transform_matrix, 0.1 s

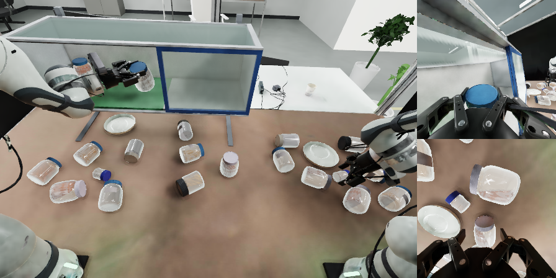R 367 -561 112, 16 29 -94, -91 41 -3, 88. L 672 329 431, 56 -82 10, -80 -57 -18, 73. Camera -144 34 822, 71 -1 -71, 2 -100 3
right matrix: -0.374 -0.913 0.163 0.367 -0.867 0.407 0.289 -0.561 -0.330 -0.033 -0.943 0.112; gripper: 0.088
left matrix: -0.206 -0.803 0.559 0.672 -0.016 -0.568 -0.823 0.329 0.979 -0.178 0.104 0.431; gripper: 0.073

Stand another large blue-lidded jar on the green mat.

right matrix: -0.374 -0.913 0.164 0.367 -0.867 0.407 0.289 -0.561 -0.331 -0.034 -0.943 0.112
left matrix: -0.093 -0.768 0.633 0.723 -0.050 -0.632 -0.774 0.322 0.994 -0.104 0.021 0.412; gripper: 0.062
